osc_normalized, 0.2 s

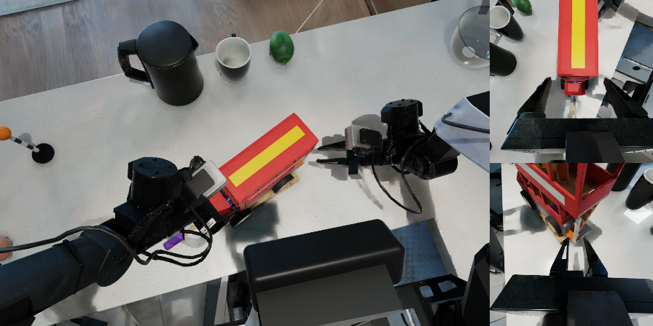R 347 -160 108, 25 83 -50, 96 -29 0, 22. L 289 77 220, 34 -62 -71, -88 -47 -1, 90. Camera 169 52 816, 26 -5 -96, -18 -98 0

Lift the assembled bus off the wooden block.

[0.000, 0.000, 0.000, 0.000, 0.000, 0.000, 0.56, -0.003, 0.000, -0.001, 0.000, 0.000, 0.000, -0.80]
